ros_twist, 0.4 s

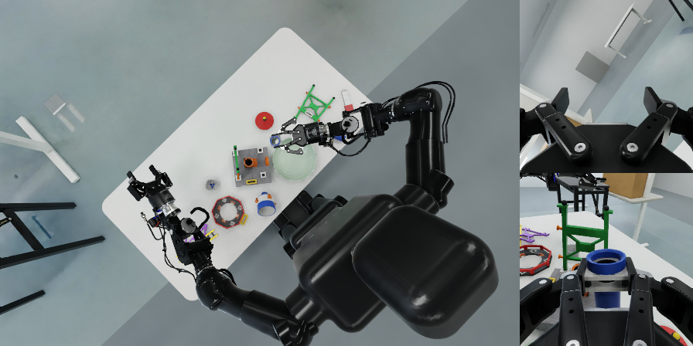R 398 -101 205, 54 82 -21, 84 -53 10, 41. L 645 321 264, 99 -11 0, -6 -56 -83, 88. Camera 274 85 1173, 8 -6 -99, -69 -73 -1

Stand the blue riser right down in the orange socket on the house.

right_twist: {linear: {x: 0.054, y: 0.226, z: 0.043}, angular: {x: 0.44, y: -0.10, z: -0.12}}
right_gripper: {position: 0.000}
left_twist: {linear: {x: 0.000, y: 0.000, z: 0.000}, angular: {x: 0.00, y: 0.00, z: 0.00}}
left_gripper: {position: 0.088}
